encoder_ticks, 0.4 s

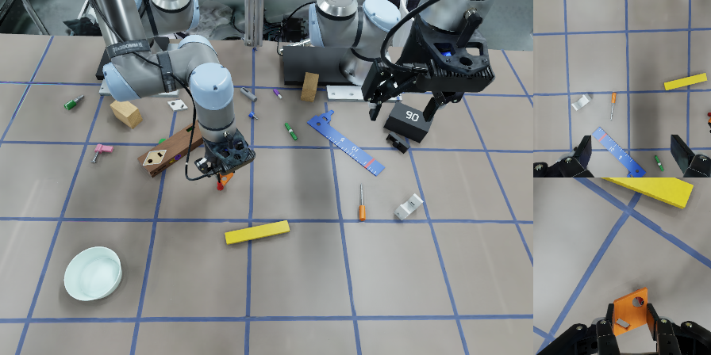R joints 110 -74 116 -135 -91 -13, 442 -72 63, 1 1 -100, 55 -84 0, 39. L joints -90 -92 -84 -89 91 2, 525 246 385, 8 2 -100, -1 -100 -2, 88. Camera 891 -2 803, -51 5 -86, 1 100 5
3298,1210,3367,514,1018,1899,39,1025,1004,1093,1035,3082,2065,88

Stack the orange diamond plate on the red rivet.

3279,1200,3390,503,1018,1879,0,1025,1004,1093,1035,3082,2065,88
